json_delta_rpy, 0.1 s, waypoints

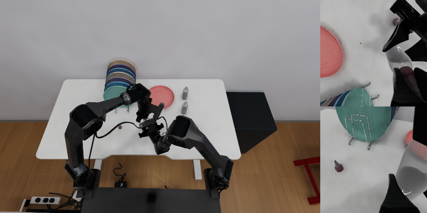R 293 35 102, 80 39 -46, 44 -90 0, 38. L 295 36 187, 1 0 -100, -91 40 -1, 21. Camera -152 -47 1011, 53 1 -85, 0 -100 -1

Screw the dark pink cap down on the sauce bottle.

{"right": {"rotation": {"roll": 0.2, "pitch": -0.2, "yaw": -0.7}, "grip": 0.00}, "left": {"position": {"x": 1.0, "y": 0.1, "z": -1.0}, "rotation": {"roll": 0.8, "pitch": 0.1, "yaw": -46.8}, "grip": 0.13}}
